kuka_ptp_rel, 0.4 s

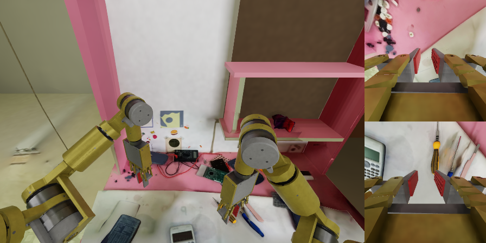R joints -52 108 -142 106 31 -139 -137, 376 -156 68, 1 1 -100, 53 -85 0, 34. L joints -144 -108 131 -69 -26 118 -15, 518 160 56, 0 -1 -100, -59 -80 0, 23. Torso joints 134. Base. Camera 55 -1 629, 85 1 -53, 1 -100 0

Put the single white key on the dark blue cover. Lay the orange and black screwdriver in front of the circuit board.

R: GRIP(36.0)
L: GRIP(23.4)
SET_base({forward 19.5, left -0.4, turn_left -0.09})
